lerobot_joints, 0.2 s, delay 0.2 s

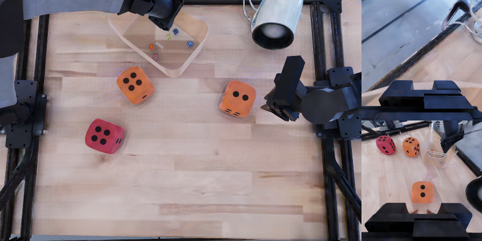R joints 9 59 31 -25 23 29, -9 -220 104, 26 62 -74, 92 -40 -2, 24. L joints 34 129 93 -23 -9 -14, 268 34 20, 38 -36 -85, -69 -72 0, 11. Camera -118 1 695, 12 1 -99, -3 -100 -1
{"right_j1.pos": 9.2, "right_j2.pos": 58.9, "right_j3.pos": 31.0, "right_j4.pos": -25.4, "right_j5.pos": 23.5, "right_j6.pos": 29.5, "right_grip.pos": 33, "left_j1.pos": 34.4, "left_j2.pos": 128.9, "left_j3.pos": 92.8, "left_j4.pos": -23.3, "left_j5.pos": -8.6, "left_j6.pos": -13.7, "left_grip.pos": 15}

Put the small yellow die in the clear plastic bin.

{"right_j1.pos": 9.2, "right_j2.pos": 58.9, "right_j3.pos": 31.0, "right_j4.pos": -25.4, "right_j5.pos": 23.5, "right_j6.pos": 29.5, "right_grip.pos": 33, "left_j1.pos": 34.4, "left_j2.pos": 128.9, "left_j3.pos": 92.8, "left_j4.pos": -23.3, "left_j5.pos": -8.6, "left_j6.pos": -13.7, "left_grip.pos": 33}
